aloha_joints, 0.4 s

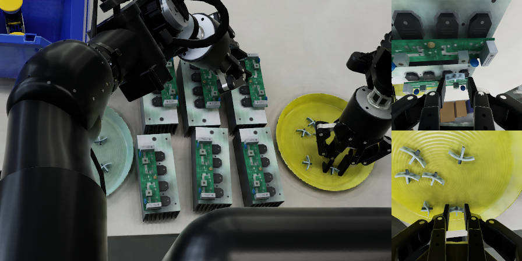R joints 86 -11 -53 59 10 45 -27, 295 -212 18, -30 8 -95, -22 -97 -1, 26. L joints -67 -5 0 -29 -56 6 41, 459 -45 74, 17 -66 -73, 99 13 10, 34. Camera -4 201 850, 39 -18 -90, -6 -98 17
[-1.174, -0.091, -0.002, -0.515, -0.979, 0.111, 0.710, 0.39, 1.497, -0.196, -0.919, 1.031, 0.177, 0.783, -0.469, 0.29]

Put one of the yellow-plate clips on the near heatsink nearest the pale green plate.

[-1.232, 0.153, 0.009, -0.889, -0.973, 0.228, 0.653, 0.38, 1.679, -0.249, -0.911, 1.252, 0.401, 0.632, -0.591, 0.00]
